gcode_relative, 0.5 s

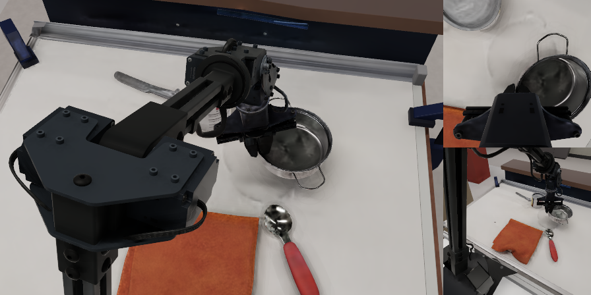R 351 -94 62, 6 -11 -99, 31 -94 13, 5. Camera -21 -105 596, 56 9 -83, 15 -99 0

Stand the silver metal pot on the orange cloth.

G91 G1 X-63.6 Y46.7 Z1.3 A0.2 B0.2 C-0.1 S0.0
